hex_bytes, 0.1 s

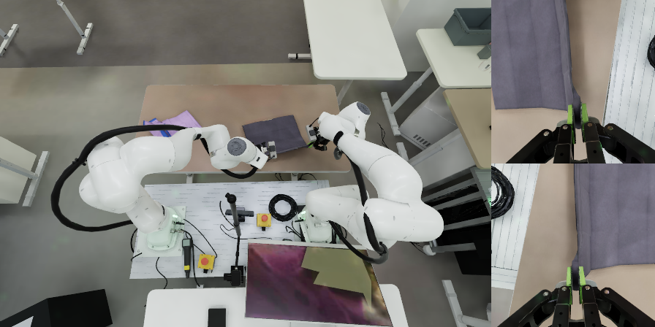R 337 1050 572, -36 93 4, -25 -13 96, 11. L 59 1049 499, 27 91 31, 23 25 -94, 12. Camera 1150, 0 91 41, 100 0 0

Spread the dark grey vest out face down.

7F27E882680F800805FFF7F382D825814805808FFF
